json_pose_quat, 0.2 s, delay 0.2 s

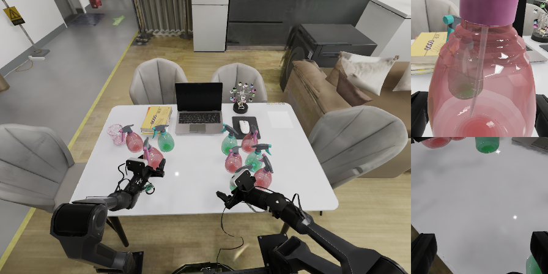R 224 -104 174, 59 60 -54, 68 -73 -7, 79. L 382 212 150, 94 -28 -21, -28 -96 2, 83. Camera -115 0 864, 66 -3 -75, -5 -100 0
{"right": {"position": [0.224, -0.104, 0.174], "rotation": [0.205, -0.823, -0.302, -0.436], "gripper": 0.079}, "left": {"position": [0.382, 0.212, 0.150], "rotation": [0.095, 0.772, -0.105, 0.620], "gripper": 0.083}}

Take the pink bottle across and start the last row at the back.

{"right": {"position": [0.226, -0.075, 0.212], "rotation": [0.279, -0.776, -0.371, -0.426], "gripper": 0.080}, "left": {"position": [0.350, 0.148, 0.160], "rotation": [0.164, 0.760, -0.170, 0.605], "gripper": 0.065}}
